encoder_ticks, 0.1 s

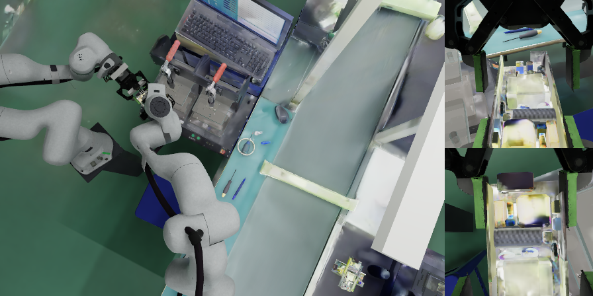R joints 26 30 39 -105 -10 150 -25, 326 275 202, -1 43 -90, 100 2 0, 88. L joints -52 -69 96 -157 6 123 105, 327 329 205, 2 -95 -31, -100 -1 0, 61. Camera 274 -223 1441, 11 12 -99, 71 -70 0
2346,2389,2490,854,1933,3757,1762,88,1459,1262,3138,256,2111,3443,3244,61

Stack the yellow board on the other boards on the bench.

2354,2402,2484,866,1930,3761,1763,87,1459,1262,3138,256,2111,3443,3244,21
